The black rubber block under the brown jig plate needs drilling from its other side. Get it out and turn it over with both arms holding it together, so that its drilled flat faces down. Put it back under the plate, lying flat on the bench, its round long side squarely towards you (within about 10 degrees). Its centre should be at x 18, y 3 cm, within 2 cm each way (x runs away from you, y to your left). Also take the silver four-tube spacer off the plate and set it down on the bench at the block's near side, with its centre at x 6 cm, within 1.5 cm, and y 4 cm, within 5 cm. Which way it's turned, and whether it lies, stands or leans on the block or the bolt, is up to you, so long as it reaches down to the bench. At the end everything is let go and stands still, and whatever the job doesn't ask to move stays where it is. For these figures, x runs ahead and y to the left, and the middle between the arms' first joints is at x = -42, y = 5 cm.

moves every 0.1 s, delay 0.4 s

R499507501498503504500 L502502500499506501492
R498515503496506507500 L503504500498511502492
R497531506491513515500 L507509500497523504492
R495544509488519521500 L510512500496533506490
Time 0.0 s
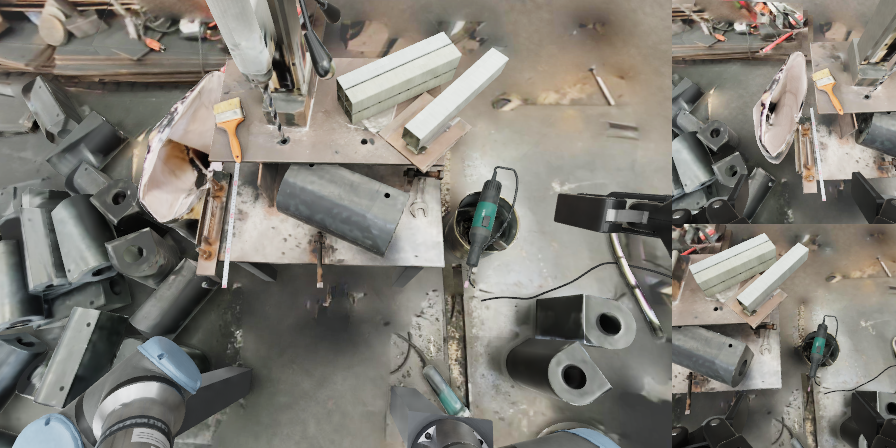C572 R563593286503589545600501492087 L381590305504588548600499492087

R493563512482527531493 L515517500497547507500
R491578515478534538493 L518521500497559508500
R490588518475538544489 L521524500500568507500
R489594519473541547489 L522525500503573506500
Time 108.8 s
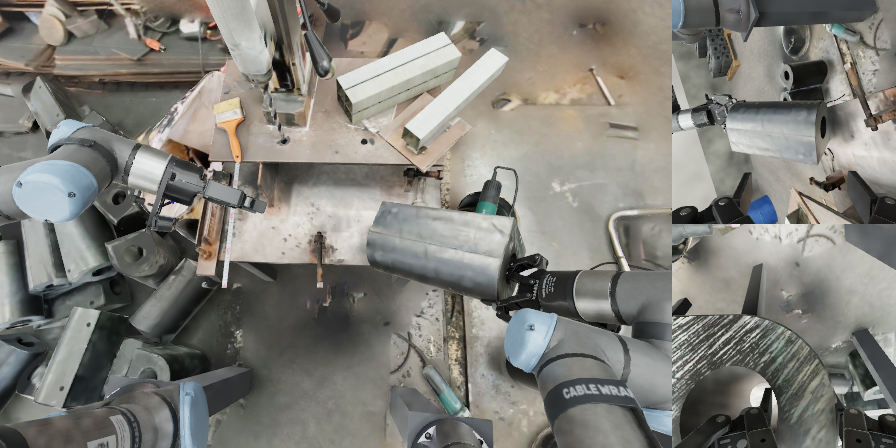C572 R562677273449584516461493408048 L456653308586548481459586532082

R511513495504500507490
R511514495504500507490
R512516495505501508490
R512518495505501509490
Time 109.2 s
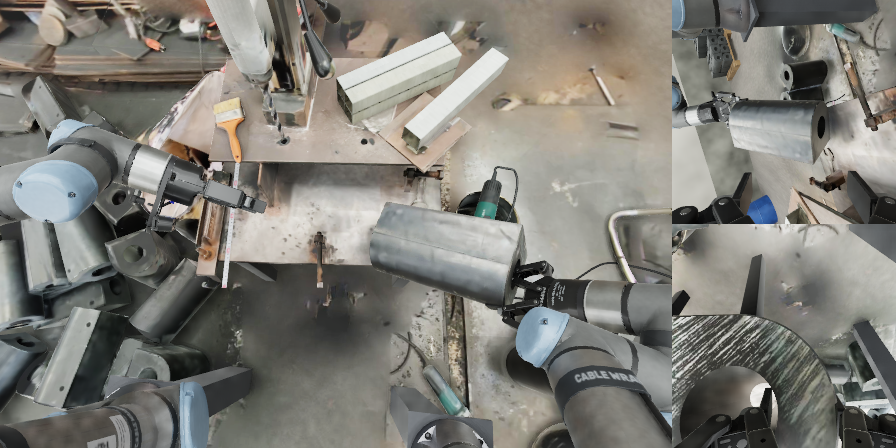C572 R565680272443580519461493408048 L456653308586548481459586532082

R513519495505501509490
R510515496504501507490
R510515496505500507490
R509515496505500507490
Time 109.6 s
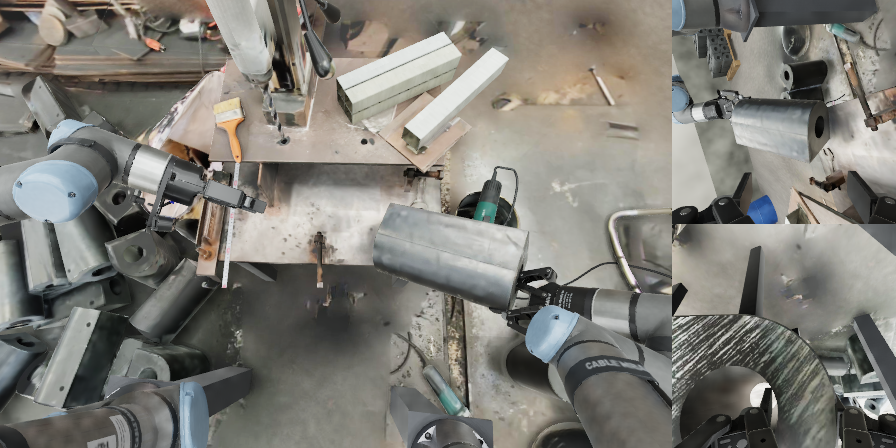C572 R568684270438576521461494408048 L456653308586548481459586532082

R510516496505500508490
R510517496505501509490
R510518496505501509490
R508515497504501507490
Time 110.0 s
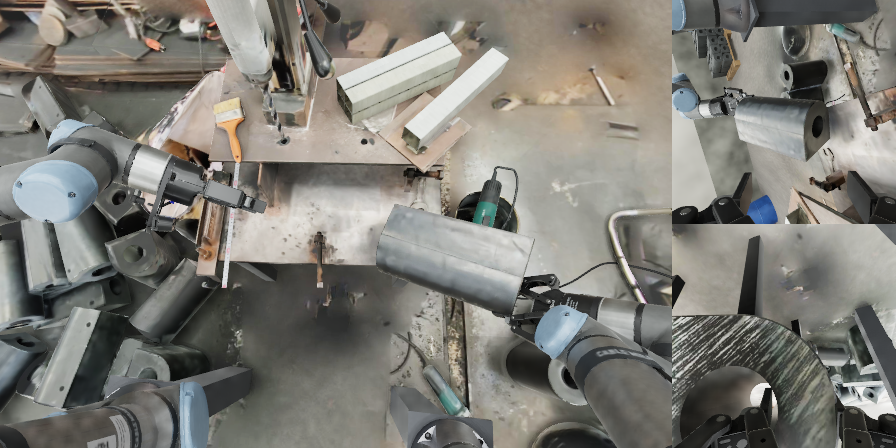C572 R570688269433570524461494408048 L456653308586548481459586532082

R508515497504501507490
R507514497504500506490
R506514498504500506490
R506514498503500506490
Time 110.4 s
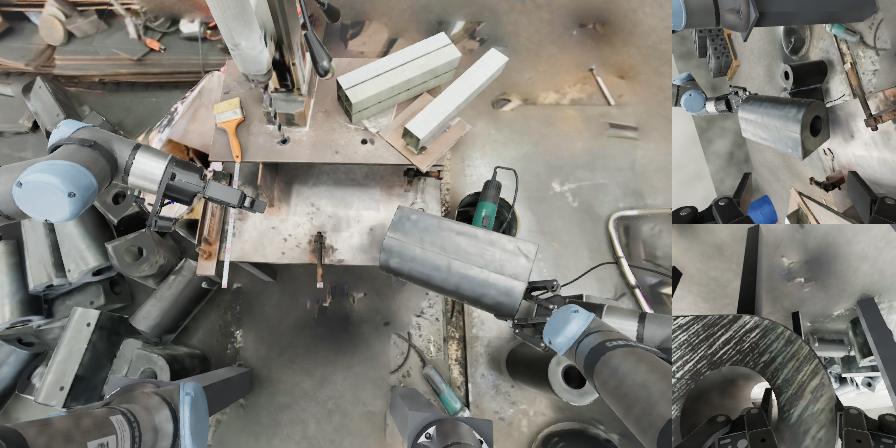C572 R573692268428564526461494408048 L456653308586548481459586532082

R505513498503500505490
R504512498503500505490
R504511498503501504490
R503509498503501504490
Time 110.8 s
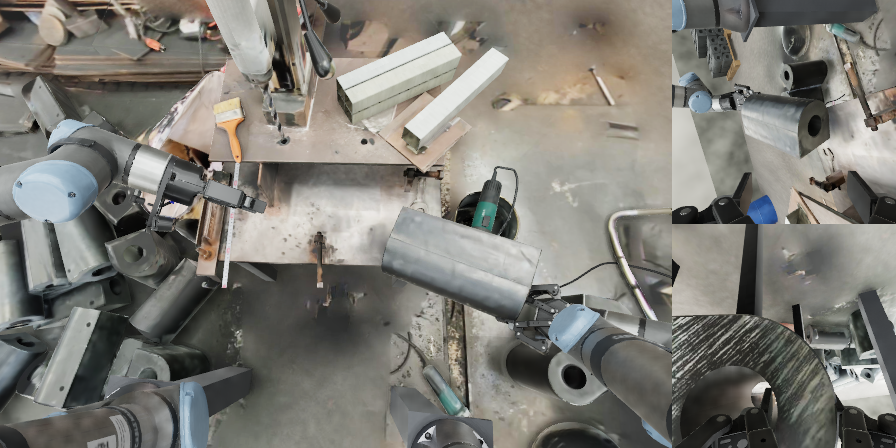C572 R574696267425560528461495408048 L456653308586548481459586532082

R503508499503500503490
R503507499502500503490
R503505500502500502490
R502505500502500502490
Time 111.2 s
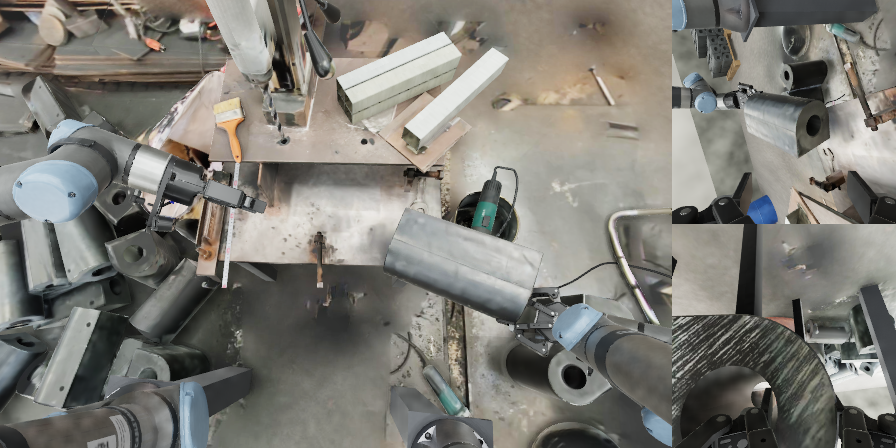C572 R576699266422556530461495408048 L456653308586548481459586532082

R502505500
R502505500502500502490
R502505500
R502504500
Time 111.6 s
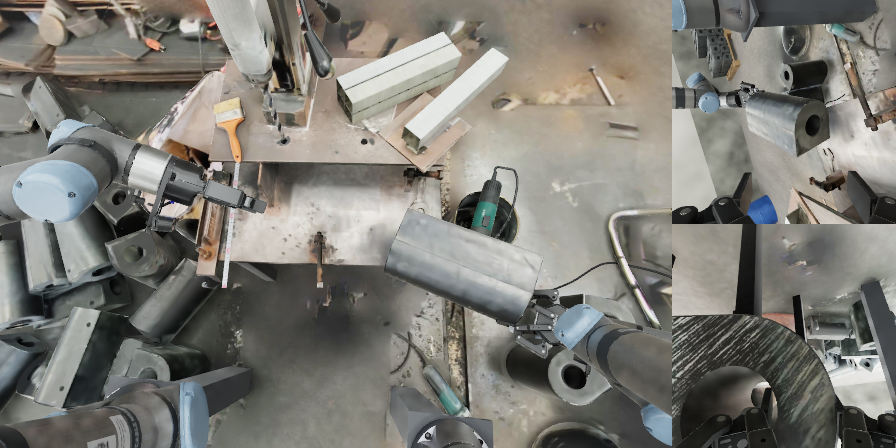C572 R576701265421553531461495408048 L456653308586548481459586532082

R502504500501500502490
R501504500
R501504500501500502490
R501504500
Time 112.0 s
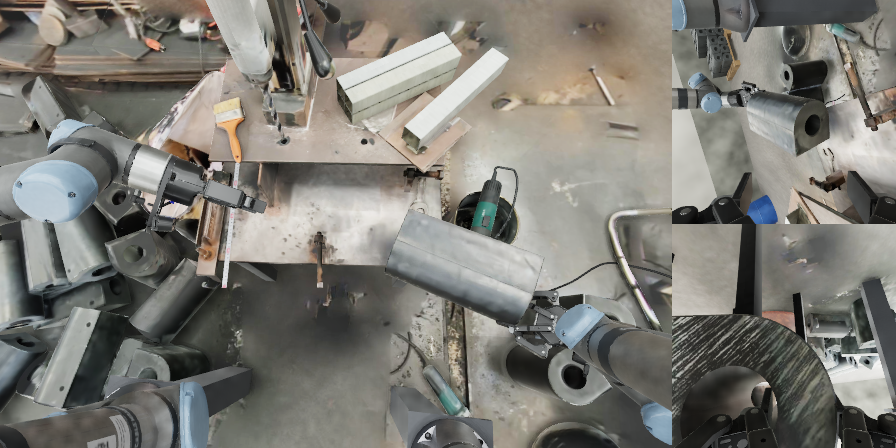C572 R577702265420551531461495408047 L456653308586548481459586532082

R501503500
R501503500502500501490
R501503500
R501503500502501501490
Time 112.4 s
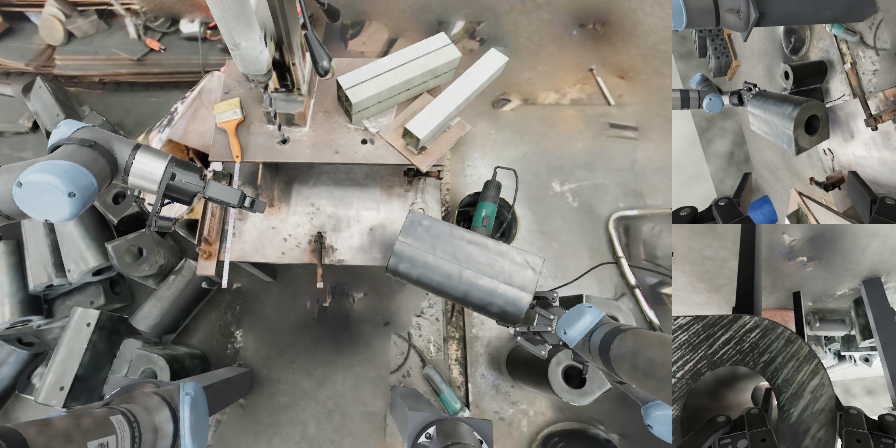C572 R577703265419550531461495408048 L456653308586548481459586532082

R501503500
R501503500501500501490
R501502501
hold
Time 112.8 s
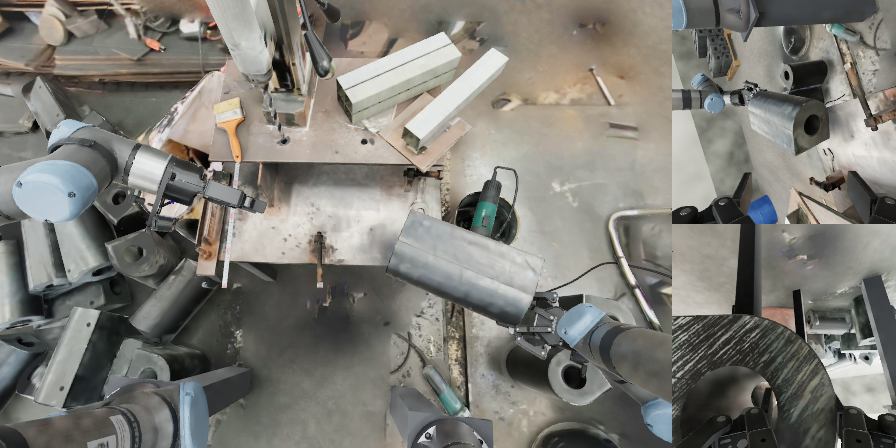C572 R577704265419549532461495408047 L456653308586548481459586532082

hold
hold
R500500500
hold
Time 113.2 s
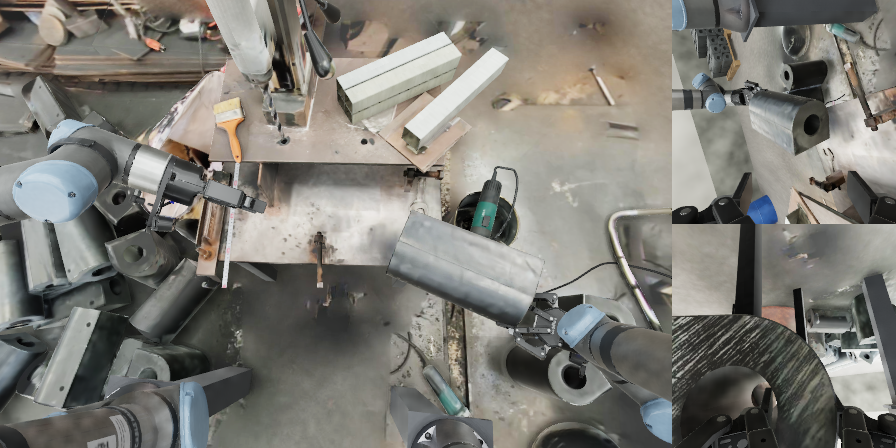C572 R577705265418548532461495408047 L456653308586548481459586532082

R501500499
hold
R500500500
R500500501
R499500502
R498500503
R499500503
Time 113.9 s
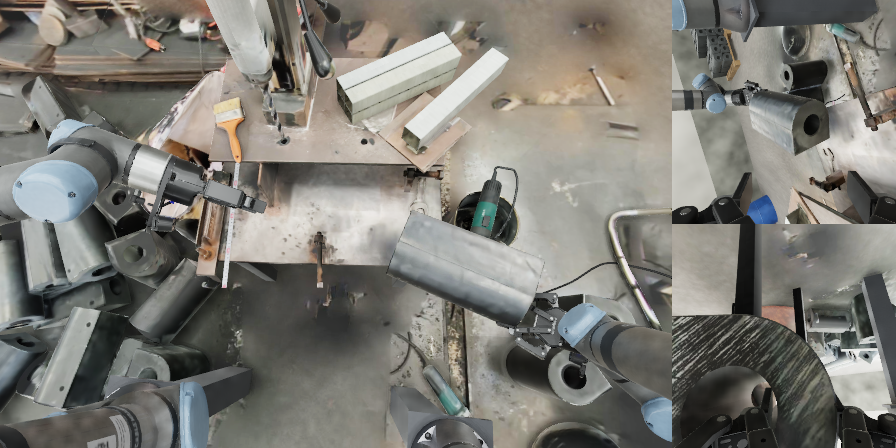C572 R578705265418548532461495408047 L456653308586548481459586532082

R499500502
R499500501
R500500500
R501499499
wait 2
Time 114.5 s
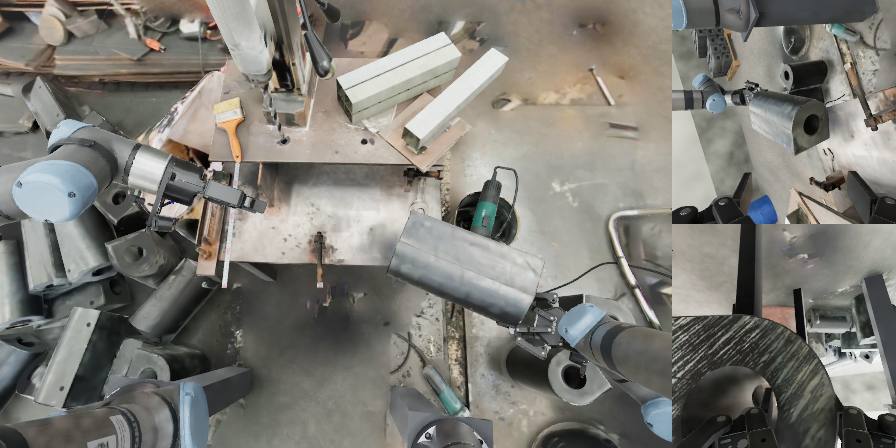C572 R578705265418548532461495408047 L456653308586548481459586532082

hold
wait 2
L508504500
R500500500 L516508500500499499500
R500500501 L534517501499498498500
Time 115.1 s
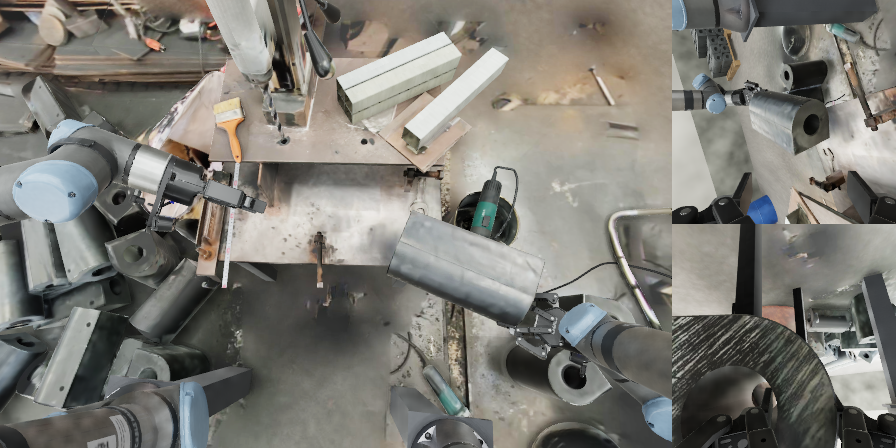C572 R578705265418547532461495408047 L456653308586548481459586532082

L549524501498497497500
L570535501496495497500
L587543501495495496500
L599551499495494496500
L606556497495494495500
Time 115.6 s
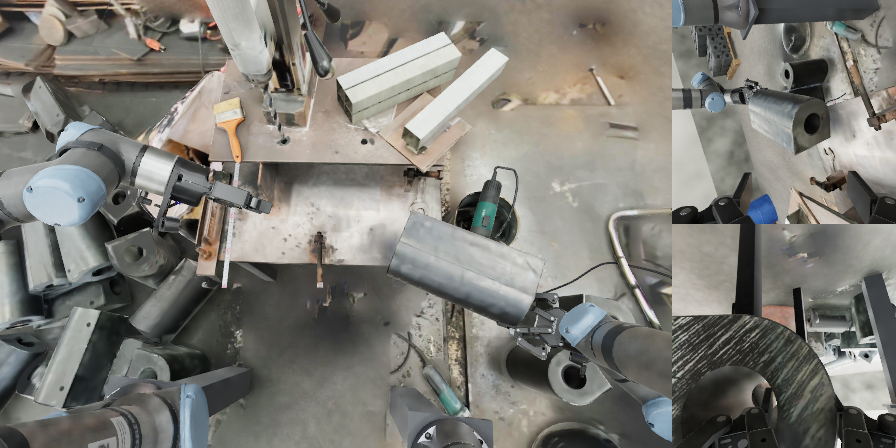C572 R578705265418547532461495408047 L460655309586548482459586532082

L607562491495495495500
L606567486495495495500
L598566483496496496500
L591565481496496496500
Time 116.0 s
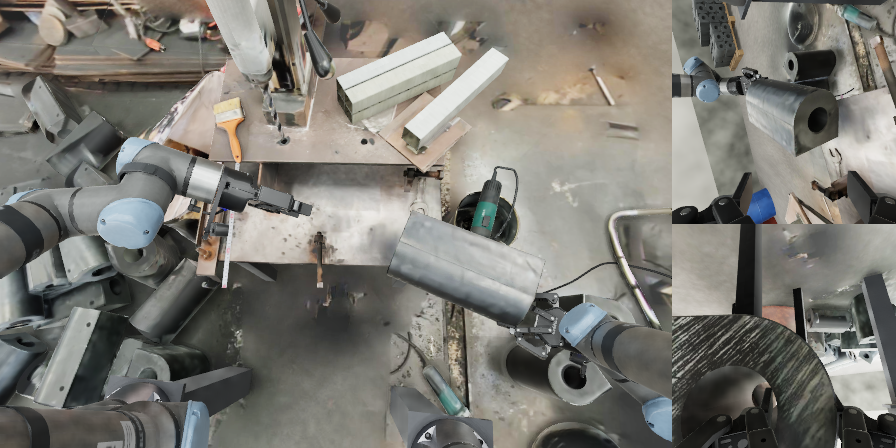C572 R578705265418548532461495408047 L479665310588545484460588527082

L576556482497497497500
L561547483498498497500
L540532487
L524520491
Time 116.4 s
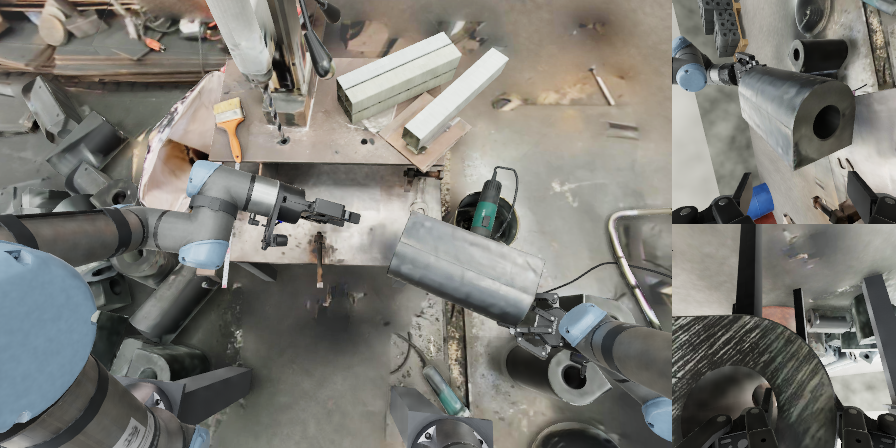C572 R578705265418548532461495408047 L502679309590542486462590522082

L513511495
L506505497
L503503499
L501502499
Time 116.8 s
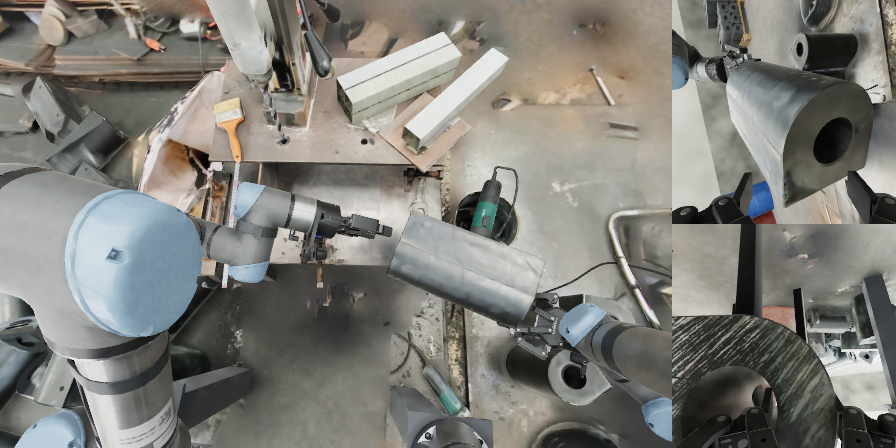C572 R578705265418548532461495408047 L517690305591539487463591520082

hold
hold
hold
L504501499
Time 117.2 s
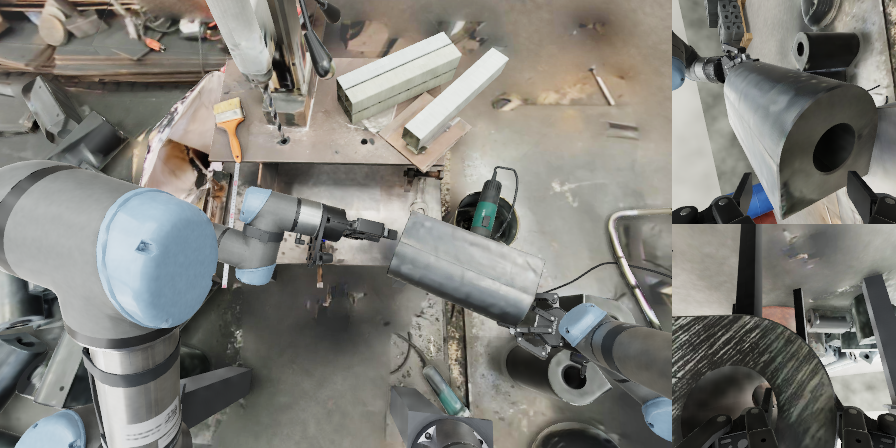C572 R578705265418548532461495408047 L519692304591539487464591520082

L507502499
L512503498
L516504498
L519505497
L521505497499501499500
L522505496
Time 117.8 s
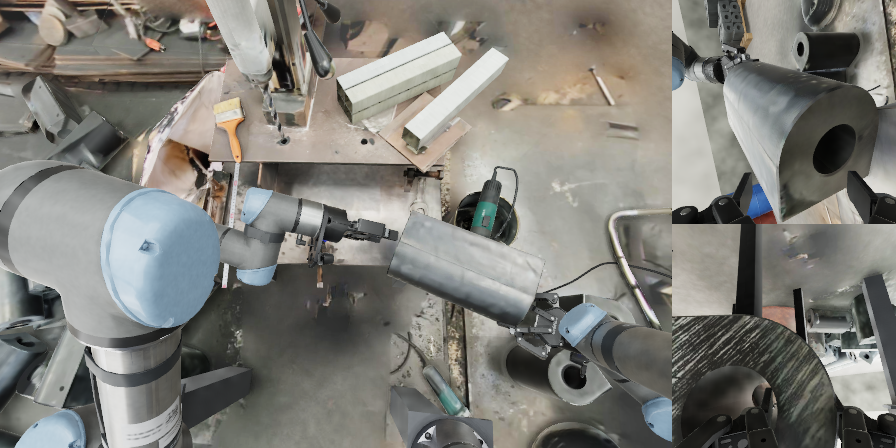C572 R578705265418548532461495408047 L520693304591539487464591520082

L522505496
L522505495
L522505495
L522505495
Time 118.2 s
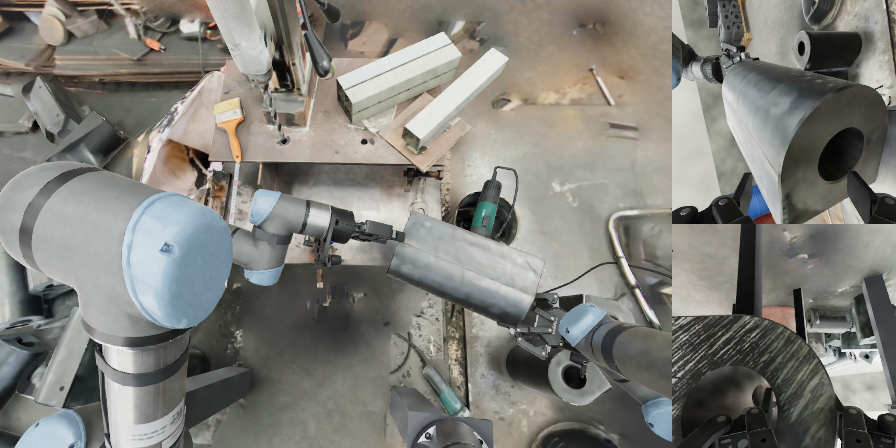C572 R578705265418548532461495408047 L524693304591539487464591520082

L522505494
L522505494
L522505494
L520505495
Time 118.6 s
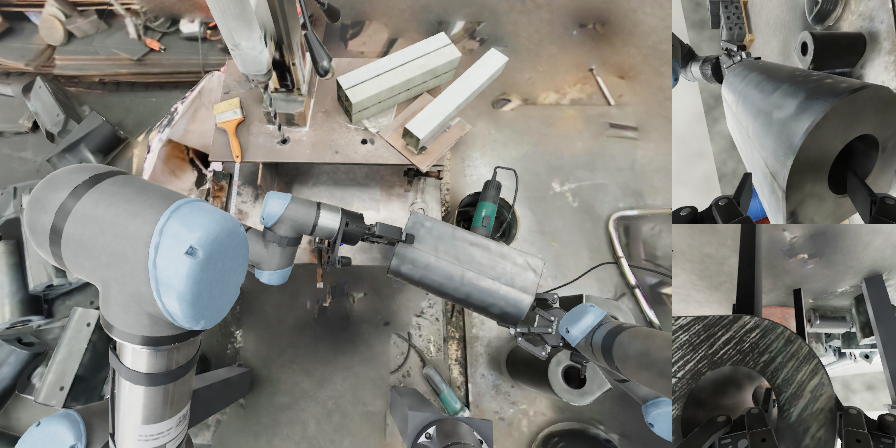C572 R578705265418548532461495408047 L529695302591538486465592519082

L517504496
L512503497
L507502498
L504501499
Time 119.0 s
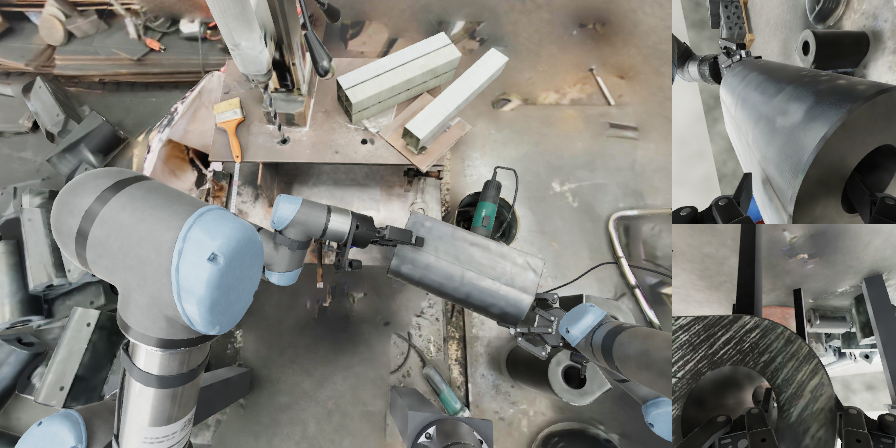C572 R578705265418548532461495408047 L535696301591538486465592519082

L502501500
hold
hold
hold
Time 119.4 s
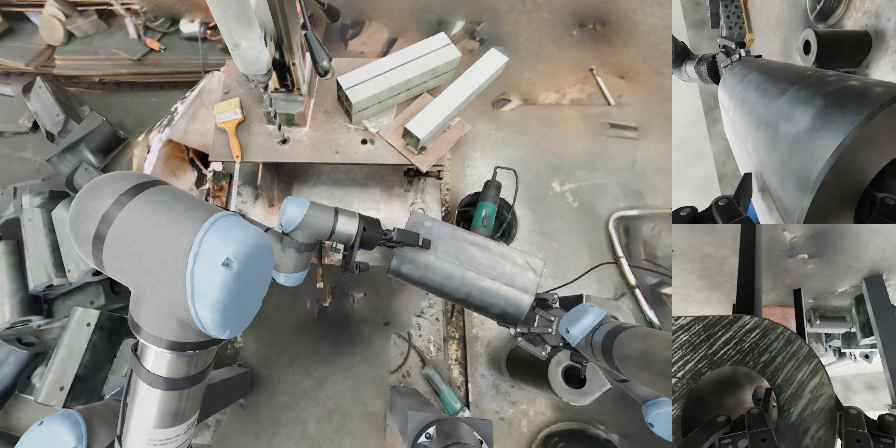C572 R578705265418548532461495408047 L538697300591538486465592519082

L500498500
R499499501 L501496500501500501500
R500498501500500501490 L501494499
R500498501 L502492499
R500498500501500502490 L502491498
R500498500 L502491498501500502500
R500498500 L502491498
R500498500 L502491498
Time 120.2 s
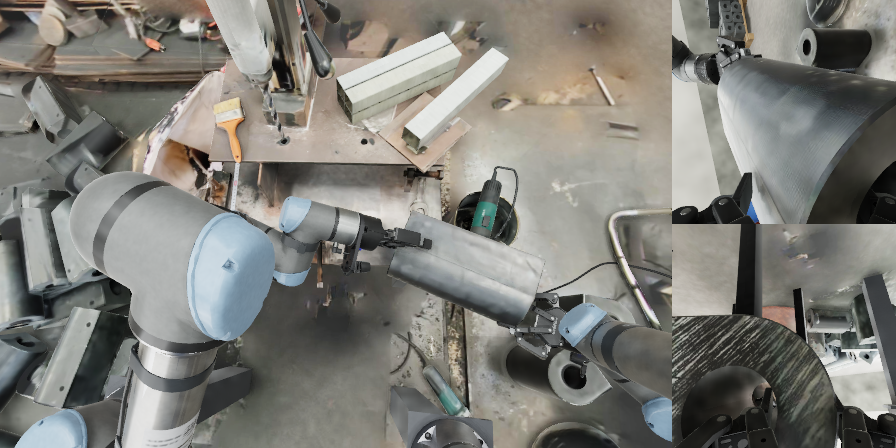C572 R578705265418548532461495408047 L539697300591539486464591519082

R498498502501500502490 L501489499501500502500
R496498504 L500486500
R492498507 L496487504502501501500
R487499510502501502490 L492489507
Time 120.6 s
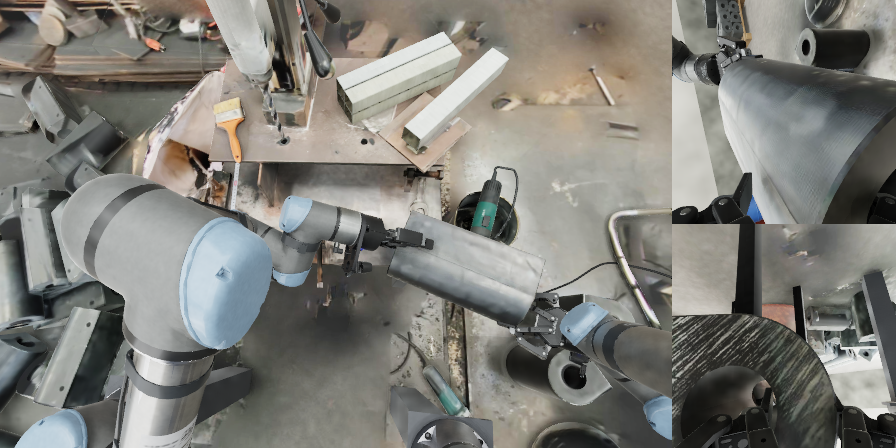C572 R578705265418547532461495408047 L539695300591540487463591520082

R483499512 L488490509
R481500512 L486491511502502500500
R480500513 L484492512
R480499513 L482491513501503499500
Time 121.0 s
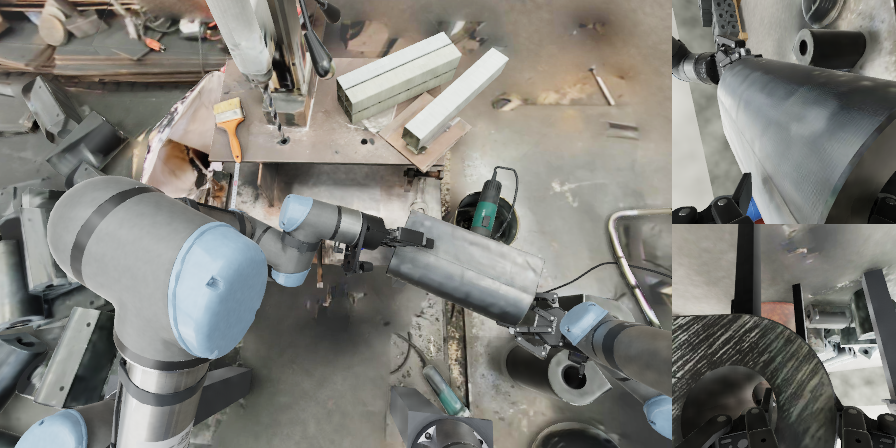C572 R577704265417545532461495408047 L538694300590542487461590519083

R477499514501501502490 L478490515502503499500
R473499517 L475488519502504499500
R468498521 L475487522502502499500
R463497524 L472487525502502499500
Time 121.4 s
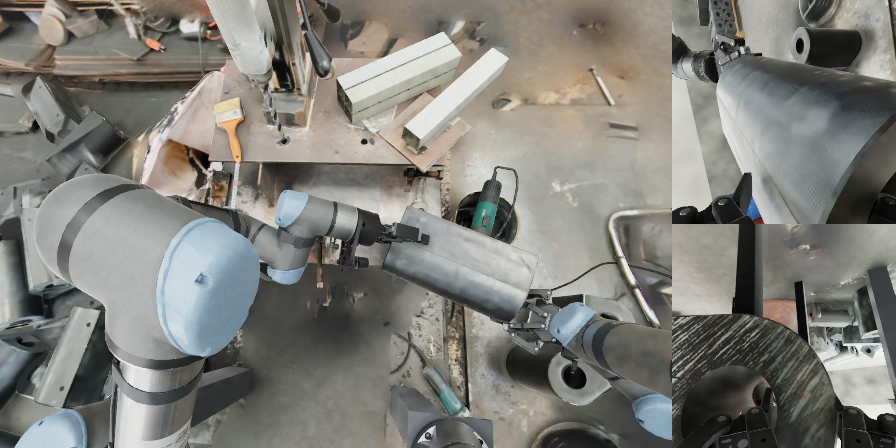C572 R575705267417545533461495408047 L536695302589543488460589519083

R500500500500500500490 L500500500500500500500
hold
R501500500 L495498500
R501500501 L491495501
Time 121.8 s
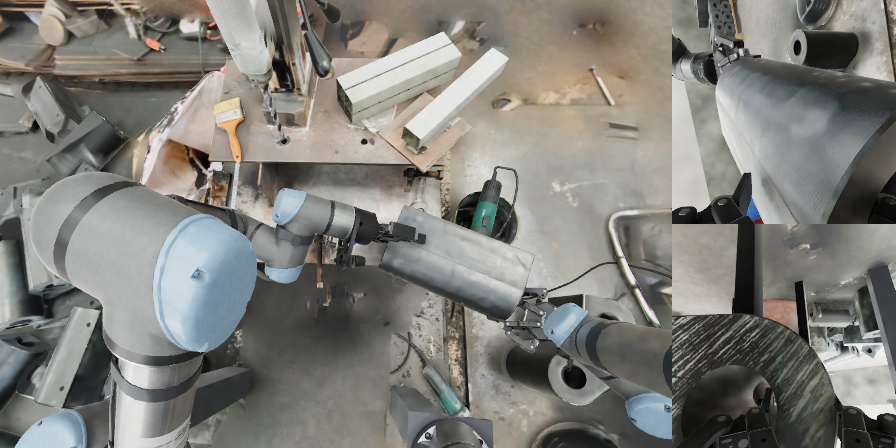C572 R573706268417545533460495408047 L535696303589544487459589519083

R505500498 L495495498
R505500499 L497494499
R509500496 L499496498
R507500497 L500496499
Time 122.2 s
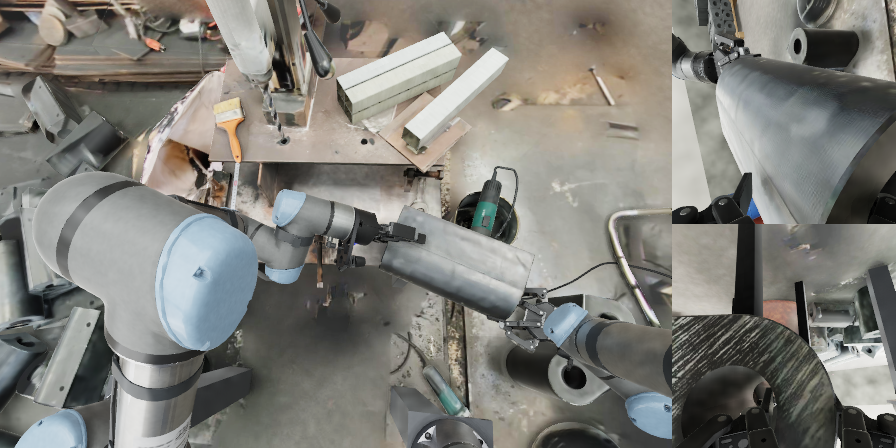C572 R573706268417545533460495408047 L534696303589544487459589519082

R505499498 L501498500
R509499496 L501499500
R508499496
R507498497
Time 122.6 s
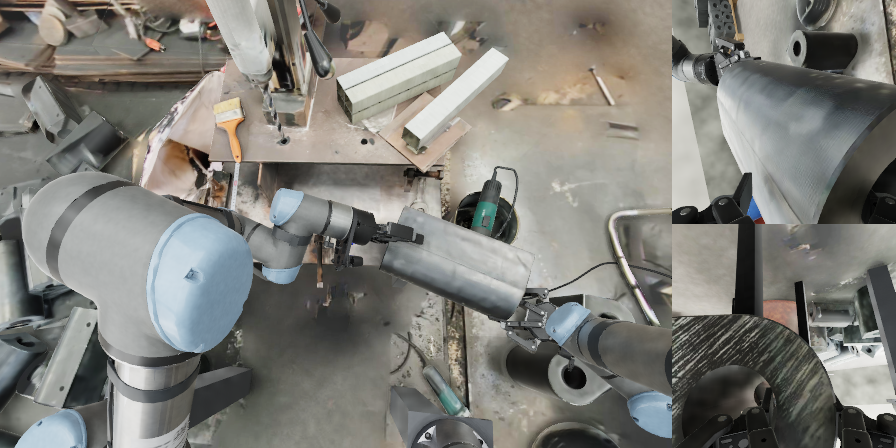C572 R574706268417545533460495408046 L533695302589544487459589519082

R502498502
R506498499
R505497499
R505497499
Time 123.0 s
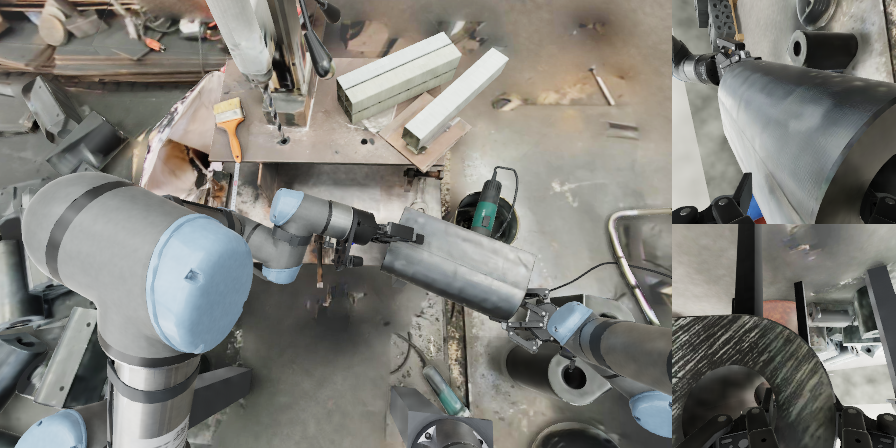C572 R575706268417545533461495408046 L533695302589544487459589519082

R505498499
R504498500
R504498500
R503498500
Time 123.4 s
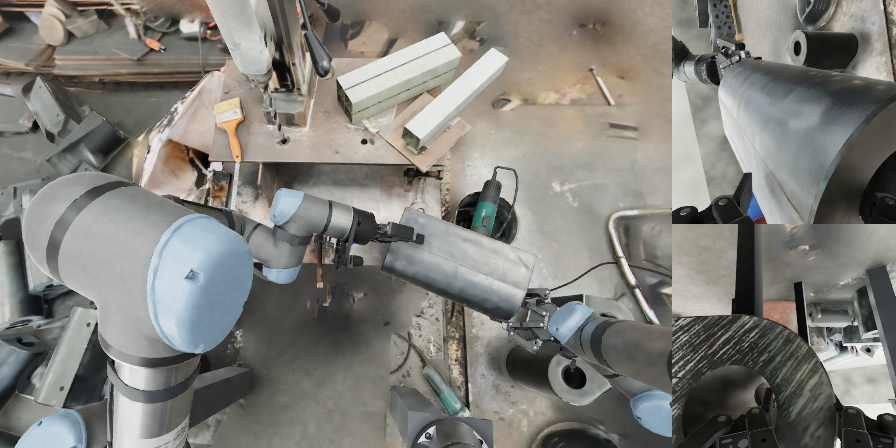C572 R575706268417545533461494408047 L534695303589544487459589520082

R503498500
R503498500
R503498500 L502501499
R502498501 L504503498
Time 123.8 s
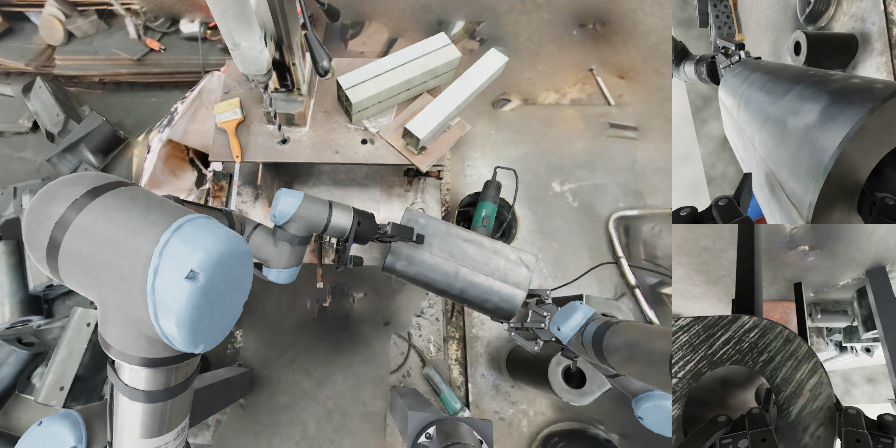C572 R575706267417545533461494408047 L534695302589544487459589520082

R501497501 L504502498
R500497502 L504501498
R500496502 L503499498
R499495503 L503497498
R499493503 L503495498
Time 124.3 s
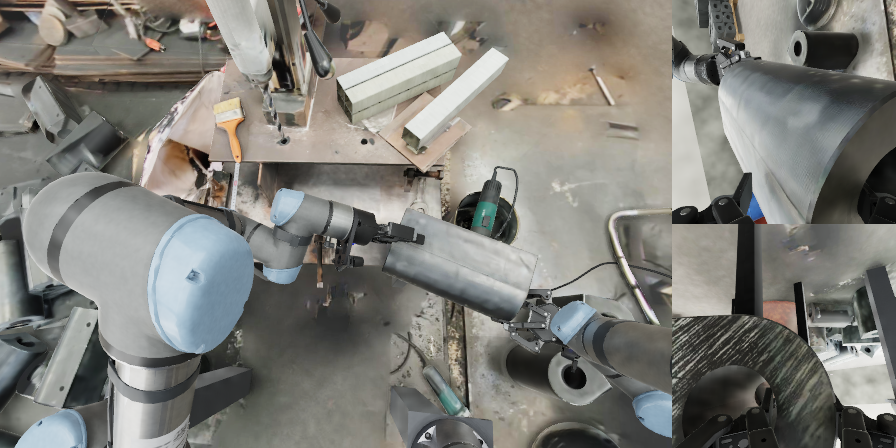C572 R576706267417545533461494408047 L534695302589544487459589519082

R499492503 L503492498
R499491502501500501490 L503489499
R500491502 L503487498
R500490502 L503484498
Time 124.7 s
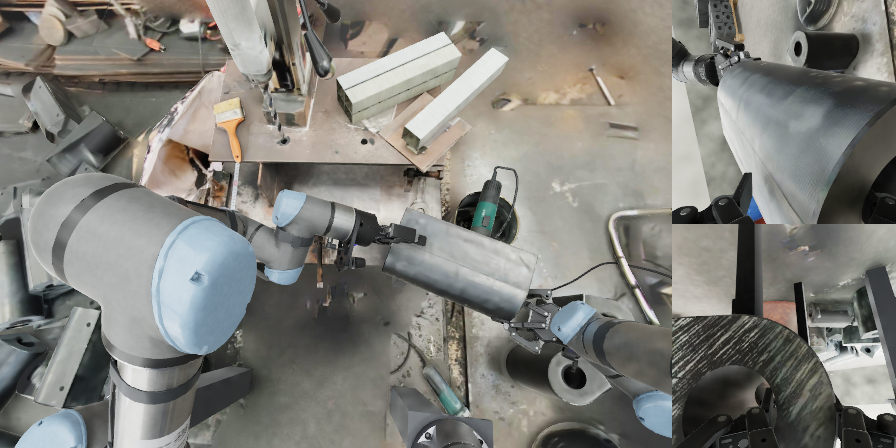C572 R575706267417545533461494408047 L535695302589544487459589519082

R501490501502500501490 L503482498
R501491501 L503482498
R501491501 L502483498
R501493501502500501490 L502484498
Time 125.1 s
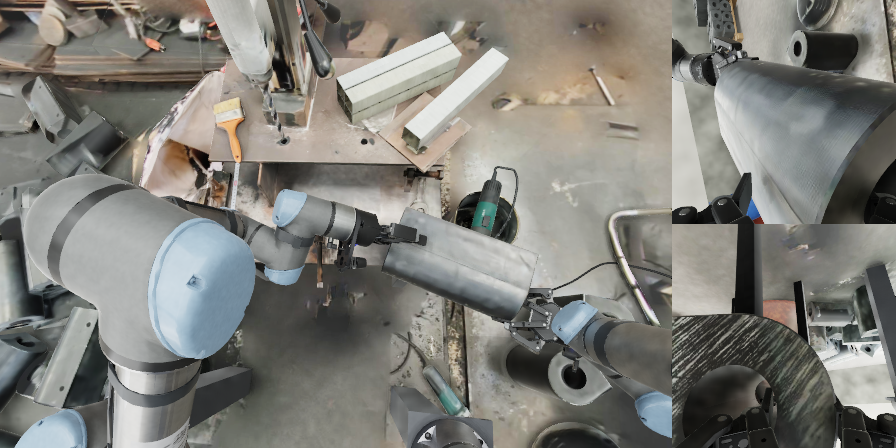C572 R575704268417545533461494408047 L535695302589545487458589519083

R502494501 L502486499
R502495501 L502488499
R502496501 L503489499
R502496501 L502491499
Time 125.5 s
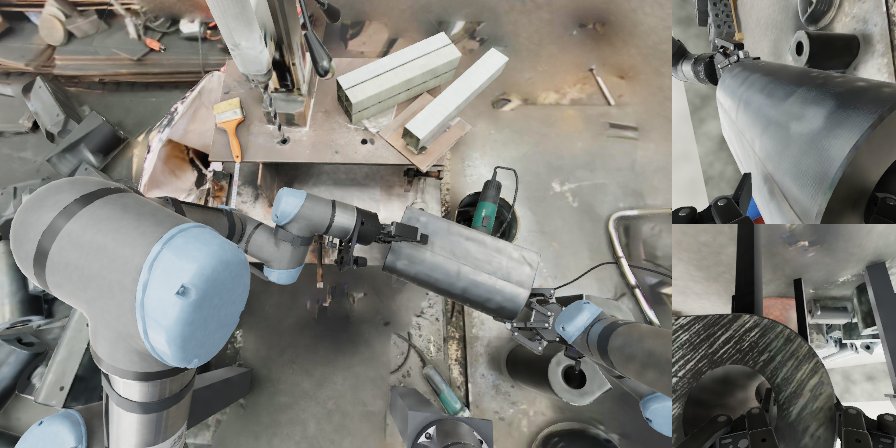C572 R575702267416544533461494408047 L535692302589545487458589519083

R502497501 L503492499
R501498501 L503493498
R501498501 L503494498
R501498501 L503494498
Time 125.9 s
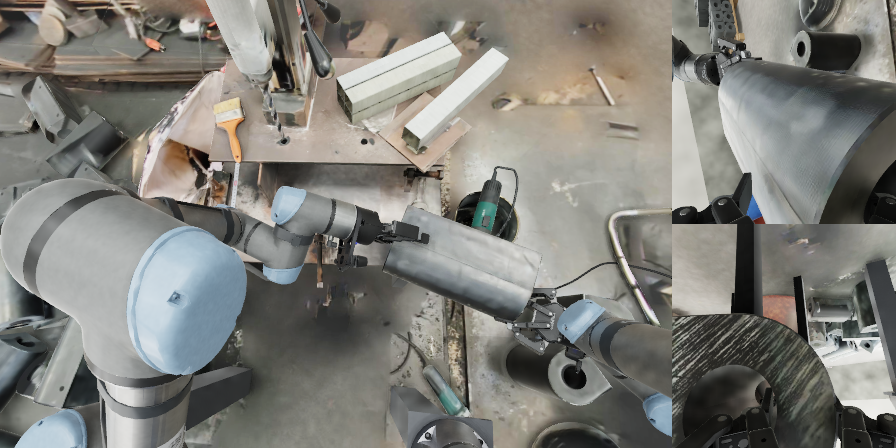C572 R575702267416543533461494408047 L535690301589545487458589519083

R501498501 L503494498
R501498501 L503494498
R501498501 L503494499
R501498502 L503494499
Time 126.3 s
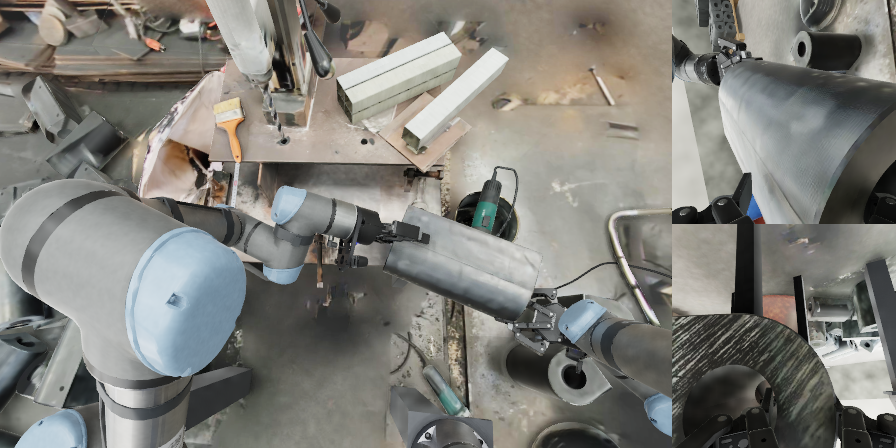C572 R576701267416543533461494408047 L535690301589545487458589518083

R501499502 L502494499
R501499502 L502494499
R501499502 L502494499
R500499502 L502494499
R499499502 L501494500
R498499503 L500494500
R497499504 L499495501
R494499505 L497495503
R493499506500501500490 L495494505
R490499507 L493494507
R488499508 L491494508
R486499509501502500490 L488493510501502498500
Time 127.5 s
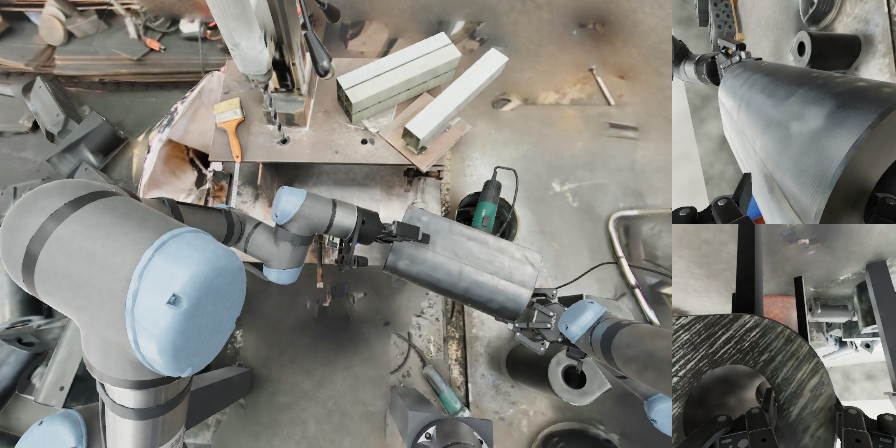C572 R576701267416543533461495408047 L535690301589545487458589519083

R484499511 L486493511
R482499512 L485493512501503498500
R481499513 L484494513
R484499511501502500490 L488494511
